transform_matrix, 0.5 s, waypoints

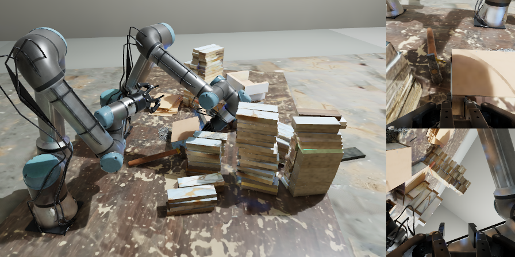R 308 131 335, 46 89 0, -52 27 81, 44. L 488 176 66, -65 -11 -75, -17 98 0, 19. Camera 613 -978 819, -12 85 -51, 99 14 0
right matrix: -0.722 -0.517 0.460 0.308 0.375 0.267 0.888 0.131 -0.582 0.813 0.001 0.335; gripper: 0.044
left matrix: -0.740 -0.175 -0.649 0.488 -0.132 0.985 -0.114 0.176 0.659 0.001 -0.752 0.066; gripper: 0.019

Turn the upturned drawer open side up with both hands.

right matrix: -0.722 -0.517 0.460 0.309 0.375 0.267 0.888 0.131 -0.582 0.813 0.001 0.335
left matrix: -0.768 0.193 -0.611 0.458 0.137 0.981 0.137 0.146 0.626 0.022 -0.780 0.272; gripper: 0.000
